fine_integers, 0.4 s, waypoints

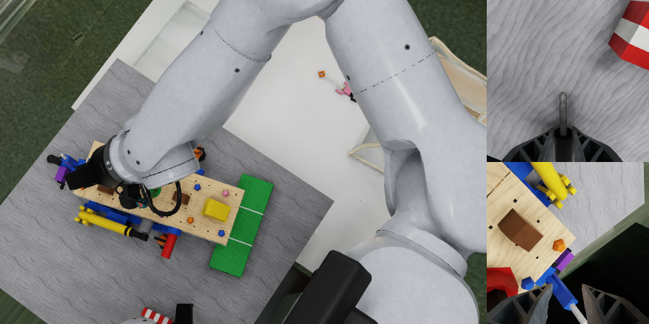R 452 -1 298, 52 33 -79, 31 78 54, 20. L 139 125 150, -22 -14 -97, 55 -84 0, 12. Camera 124 22 1240, 13 -19 -97, -83 -56 0
45159,-76,29823,6310,25308,6504,1974,13905,12521,14953,29174,8743,-3878,1212

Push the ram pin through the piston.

44238,-1437,29787,5699,25792,7201,1791,13925,12525,16595,29177,8737,-3878,0
